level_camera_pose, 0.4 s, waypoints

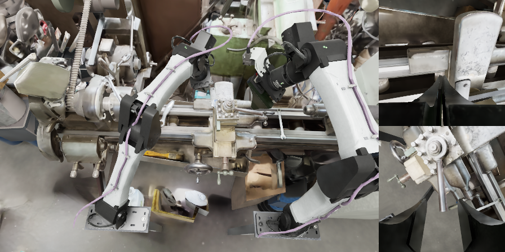R 207 580 376, -50 84 21, 55 12 83, 45. L 61 714 514, 25 90 36, 96 -27 1, 0. Camera 817, 0 90 44, 100 0 0
R552645344450584521555512583045 L515678379525590536596473501000

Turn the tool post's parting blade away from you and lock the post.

R556645340454587519558513581044 L515679378524590536597474501000
